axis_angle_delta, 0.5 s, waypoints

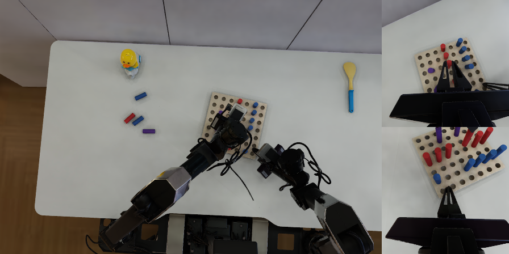R 294 -99 27, 46 62 -64, 81 -59 1, 0. L 396 -23 68, 65 -33 -68, -45 -89 1, 12. Camera 177 103 1302, 14 1 -99, 7 -100 0

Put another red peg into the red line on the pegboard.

right position: -0.2 -0.1 -0.4; rotation: 0.31 0.80 0.52 0.2
left position: 0.0 -0.2 -0.2; rotation: 0.41 -0.77 -0.49 0.4; gripper: 0.0
